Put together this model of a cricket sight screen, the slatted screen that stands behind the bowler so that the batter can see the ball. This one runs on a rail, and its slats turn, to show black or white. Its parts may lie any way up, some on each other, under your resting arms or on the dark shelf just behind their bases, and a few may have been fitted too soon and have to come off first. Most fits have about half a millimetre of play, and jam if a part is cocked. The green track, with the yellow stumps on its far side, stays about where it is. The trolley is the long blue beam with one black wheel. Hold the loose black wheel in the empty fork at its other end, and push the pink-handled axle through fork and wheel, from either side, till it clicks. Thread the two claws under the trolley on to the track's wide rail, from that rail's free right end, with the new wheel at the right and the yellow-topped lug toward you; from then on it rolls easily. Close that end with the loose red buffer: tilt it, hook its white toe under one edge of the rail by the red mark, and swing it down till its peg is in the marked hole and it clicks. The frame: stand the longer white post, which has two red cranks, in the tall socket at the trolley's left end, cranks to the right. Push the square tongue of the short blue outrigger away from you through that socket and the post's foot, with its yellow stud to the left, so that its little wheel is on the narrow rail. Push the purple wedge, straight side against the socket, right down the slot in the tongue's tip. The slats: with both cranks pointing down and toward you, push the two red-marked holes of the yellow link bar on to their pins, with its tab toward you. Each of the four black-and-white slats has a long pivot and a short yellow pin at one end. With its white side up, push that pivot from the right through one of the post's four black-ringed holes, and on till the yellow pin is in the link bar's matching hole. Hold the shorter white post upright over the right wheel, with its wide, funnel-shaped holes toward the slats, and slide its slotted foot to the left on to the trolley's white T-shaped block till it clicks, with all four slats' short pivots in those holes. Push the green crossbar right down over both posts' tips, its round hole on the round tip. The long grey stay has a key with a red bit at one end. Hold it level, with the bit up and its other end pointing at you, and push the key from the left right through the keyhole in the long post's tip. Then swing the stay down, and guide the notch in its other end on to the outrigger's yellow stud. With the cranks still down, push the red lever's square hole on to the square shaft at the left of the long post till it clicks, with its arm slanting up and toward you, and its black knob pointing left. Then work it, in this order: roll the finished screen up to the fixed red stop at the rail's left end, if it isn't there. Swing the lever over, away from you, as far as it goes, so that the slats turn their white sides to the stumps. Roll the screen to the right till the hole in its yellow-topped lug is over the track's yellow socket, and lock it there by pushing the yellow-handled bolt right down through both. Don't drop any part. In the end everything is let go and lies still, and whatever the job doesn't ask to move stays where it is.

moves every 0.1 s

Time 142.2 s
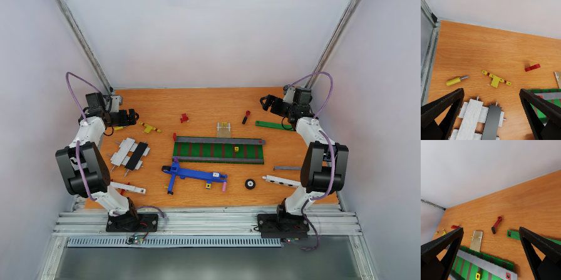C559 R569689415462550577586550510093 L408699402521573565597478493093

R507497493498502497500 L511502502498503501479
R514494486497505493500 L521505504497506502479
R519484478497507490500 L534506507496510503485
R523469473500508488500 L544506509495513503500
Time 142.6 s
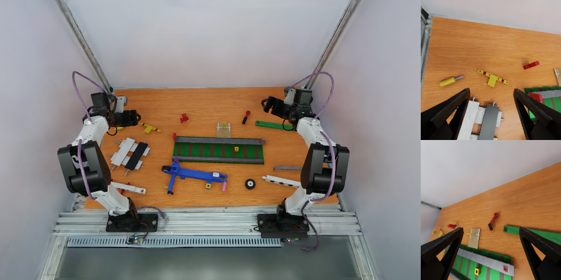C559 R571690412467556576588548504093 L414702402523575562597479489072

R522461472503507487500 L543502511496513503500
R522460470504507487500 L542498511498513504500
R521464469502506486500 L541497510499513504500
R522466467501507486500 L544499508498514505500
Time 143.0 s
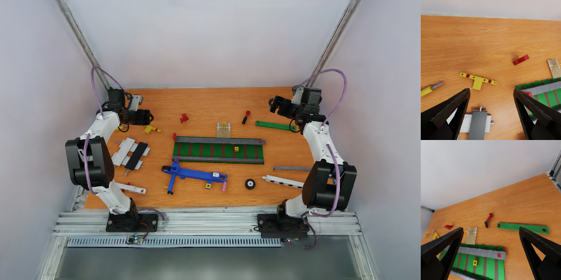C559 R577680404477557579592539499093 L428704405529578555595480477072

R517474474501505488500 L533498507499511504500
R517472473502505488500 L533498505499510504500
R517470471502505488500 L535498503499511504500
R519467466502506487500 L542498503498513504500
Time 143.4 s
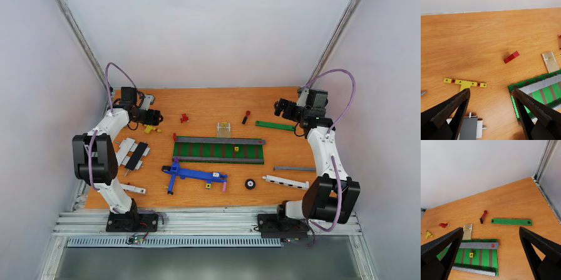C559 R581675395486559579595531494093 L439705405533580550593482468072

R516469472503505489500 L536497504499511504500
R515469470503505488500 L536499501499511504500
R515470468502505488500 L535500498499511504500
R517469463502506487500 L542500498499513505500
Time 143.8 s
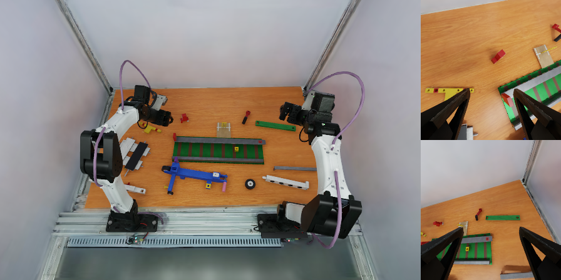C559 R584670388494560580597524490093 L449706405535582545590484460072

R514470470503505489500 L535498499499511504500
R513470468503505489500 L535499497499511504500
R513472467503505488500 L534499495499511504500
R514472462502506488500 L541500493499512504500
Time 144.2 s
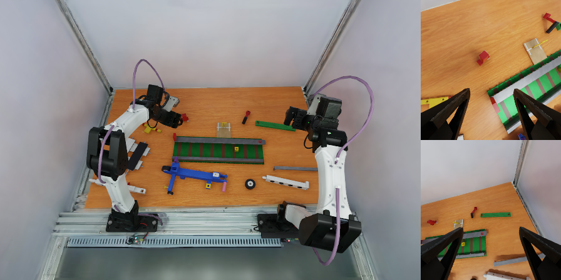C559 R587664377503560580598515484093 L462708404537584539585486449072

R512473469503505489500 L535499495500511504500
R510475471503505490500 L536500492500511504500
R509478474502504491500 L534500491500511504500
R510479472502505491500 L540500490500512505500
